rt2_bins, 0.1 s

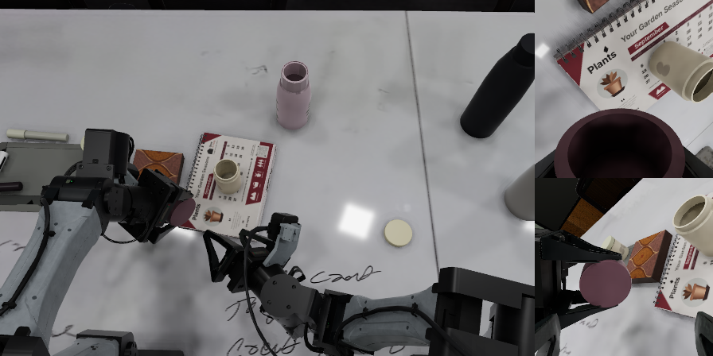R 200 112 133, 74 64 -20, 29 -58 -76, 84. L 257 204 112, 28 -45 -85, 73 -48 49, 55. Camera -47 33 900, 42 2 -91, 2 -100 -1

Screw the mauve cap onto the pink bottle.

0 130 130 128 129 128 128 37 128 126 128 128 129 126 218
